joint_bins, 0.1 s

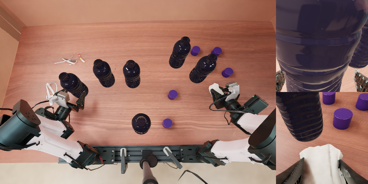R joints -43 96 21 27 -52 -38, 298 -356 54, 84 28 -46, 28 -96 -5, 44. L joints 47 117 14 81 67 19, 301 345 77, 92 -36 -14, -36 -93 3, 91. Camera 58 28 787, 31 1 -95, -2 -100 -2

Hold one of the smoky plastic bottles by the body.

130 118 127 120 128 127 109 127 128 129 127 128 128 255
